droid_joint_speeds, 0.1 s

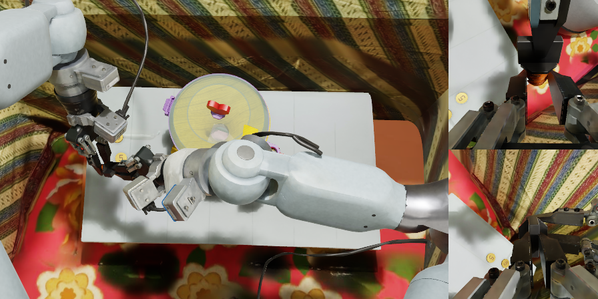R joints -2 63 -51 113 -3 -21 -39, 346 214 293, 11 78 -62, 58 46 68, 8. L joints -63 -69 139 -86 -69 -19 74, 353 240 275, -53 -16 -83, -79 44 42, 20. Camera 117 -5 1316, 27 2 -96, 7 -100 0

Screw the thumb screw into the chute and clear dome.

[0.00, 0.00, 0.00, 0.00, 0.00, 0.00, 0.00, 1.00, 0.00, 0.00, 0.00, 0.00, 0.00, 0.00, 0.00, 0.93]
